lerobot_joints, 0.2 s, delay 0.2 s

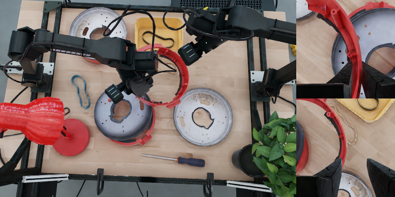R joints -15 88 83 -67 -1 38, 80 -141 213, 6 30 -95, 62 -76 -20, 31. L joints -1 108 92 -61 18 45, -60 58 162, -30 -21 -93, -66 75 5, 8. Camera -273 17 1012, 22 0 -98, 3 -100 1
{"right_j1.pos": -14.7, "right_j2.pos": 88.4, "right_j3.pos": 82.7, "right_j4.pos": -66.8, "right_j5.pos": -1.2, "right_j6.pos": 37.7, "right_grip.pos": 39, "left_j1.pos": -0.9, "left_j2.pos": 108.2, "left_j3.pos": 92.3, "left_j4.pos": -60.8, "left_j5.pos": 17.7, "left_j6.pos": 44.6, "left_grip.pos": 10}

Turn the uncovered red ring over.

{"right_j1.pos": -16.2, "right_j2.pos": 94.1, "right_j3.pos": 86.8, "right_j4.pos": -71.5, "right_j5.pos": 0.5, "right_j6.pos": 36.4, "right_grip.pos": 37, "left_j1.pos": 1.1, "left_j2.pos": 116.6, "left_j3.pos": 100.8, "left_j4.pos": -63.5, "left_j5.pos": 18.6, "left_j6.pos": 44.0, "left_grip.pos": 0}
